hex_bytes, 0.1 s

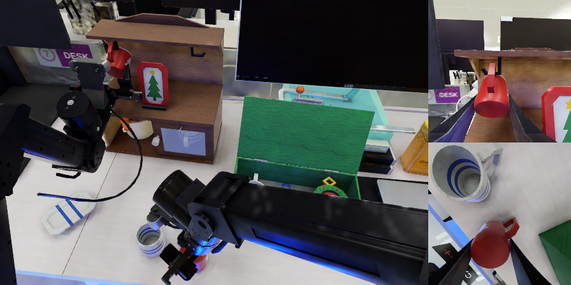R -40 559 240, -20 97 16, 63 0 78, 54. L -235 390 618, 17 -27 95, 98 0 -17, 54. Camera 607, 0 72 69, 100 0 0

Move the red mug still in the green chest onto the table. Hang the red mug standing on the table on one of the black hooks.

8008008008008008008048048027FC800800800829
